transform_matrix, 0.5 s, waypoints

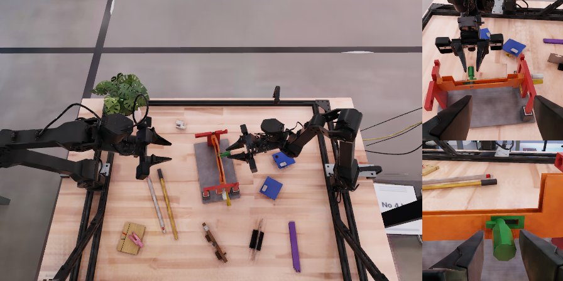R 99 -47 82, -16 95 -26, 99 16 -1, 25. L 20 149 279, 6 -84 -54, -100 -7 1, 45. Camera -303 8 1029, 43 1 -90, 1 -100 -1
right matrix: -0.032 0.986 -0.161 0.099 0.254 0.164 0.953 -0.047 0.967 -0.010 -0.256 0.082; gripper: 0.025
left matrix: 0.043 -0.998 0.055 0.020 -0.536 -0.070 -0.841 0.149 0.843 0.007 -0.538 0.279; gripper: 0.045

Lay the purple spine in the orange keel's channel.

right matrix: -0.032 0.986 -0.162 0.101 0.254 0.164 0.953 -0.062 0.967 -0.011 -0.256 0.085; gripper: 0.026
left matrix: 0.043 -0.998 0.054 0.020 -0.535 -0.069 -0.842 0.149 0.844 0.007 -0.537 0.279
